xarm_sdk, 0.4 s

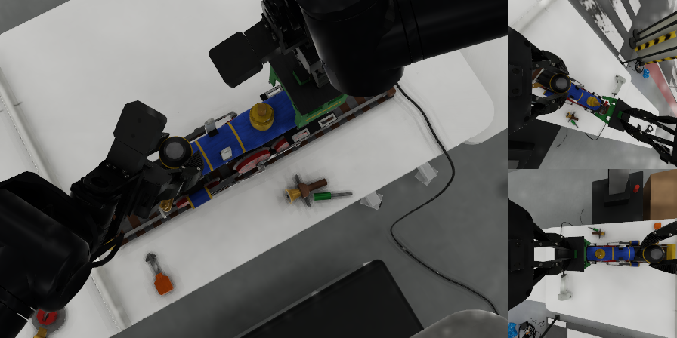R 454 -207 259, 1 -12 -99, 100 -2 1, 22. L 462 15 202, 28 -51 -81, -88 -48 0, 49. Camera 216 34 1101, 18 -11 -98, -52 -86 0
right.set_servo_cartesian([453.6, -206.8, 259.2, 179.5, 7.0, 88.8])
right.set_gripper_position(199)
left.set_servo_cartesian([462.2, 15.4, 201.5, 180.0, -35.4, -61.4])
left.set_gripper_position(443)

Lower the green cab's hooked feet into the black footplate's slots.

right.set_servo_cartesian([454.2, -207.9, 251.0, 179.4, 7.0, 88.7])
right.set_gripper_position(0)
left.set_servo_cartesian([462.2, 15.5, 201.5, 179.9, -35.4, -61.3])
left.set_gripper_position(50)
